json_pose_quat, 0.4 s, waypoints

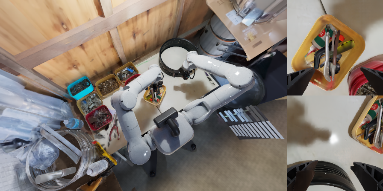R 305 -364 200, 6 12 -99, 46 88 14, 64. L 336 -131 165, -5 2 -100, 39 92 0, 78. Camera 27 151 1258, 26 -16 -95, -53 -85 0
{"right": {"position": [0.305, -0.364, 0.200], "rotation": [0.015, 0.239, 0.969, 0.068], "gripper": 0.064}, "left": {"position": [0.336, -0.131, 0.165], "rotation": [0.027, -0.197, -0.980, -0.005], "gripper": 0.078}}

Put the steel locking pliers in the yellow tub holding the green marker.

{"right": {"rotation": [0.015, 0.238, 0.969, 0.068], "gripper": 0.063}, "left": {"position": [0.334, -0.120, 0.203], "rotation": [-0.001, -0.173, -0.985, 0.000]}}
